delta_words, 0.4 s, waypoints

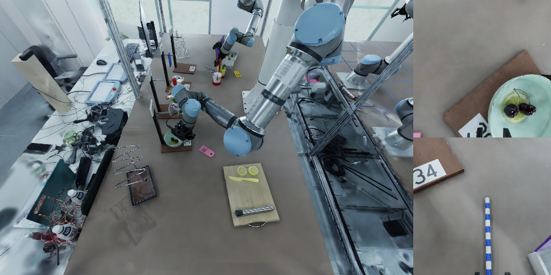R 111 929 1534, -33 91 26, 61 0 79, 28. L -125 884 649, -24 96 12, -82 -27 50, 25. Camera 996, 2 80 59, 100 -2 0

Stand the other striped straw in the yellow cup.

R left 18 down 50 away 12 tipaway 0 L right 0 open 1
